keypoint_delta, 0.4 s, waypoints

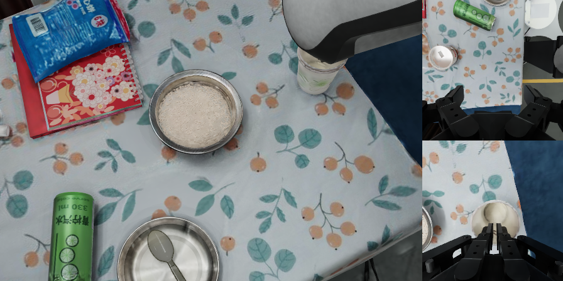R 168 678 421, 0 100 0, 96 0 26, 6. L -301 485 40, 1 100 -4, 43 -4 -90, 85. Camera 782, 1 92 38, 100 -1 0

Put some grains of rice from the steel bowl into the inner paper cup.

R501510507485501495514501503
